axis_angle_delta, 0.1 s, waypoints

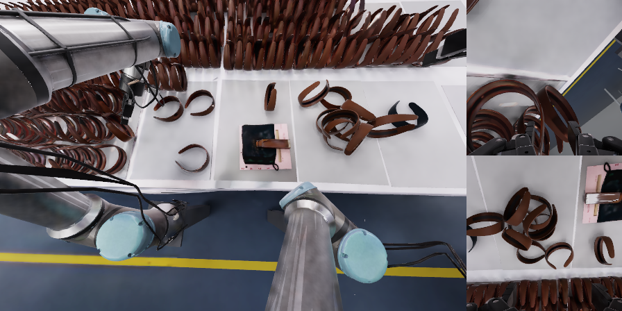R 374 -368 431, 48 -1 -88, 1 100 0, 87. L 390 484 145, -71 44 -55, -69 -56 45, 42. Camera 107 6 644, 29 5 -95, 7 -100 -3

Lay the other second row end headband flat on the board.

left position: 0.9 2.3 1.5; rotation: 0.68 0.71 -0.18 7.1; gripper: 4.2
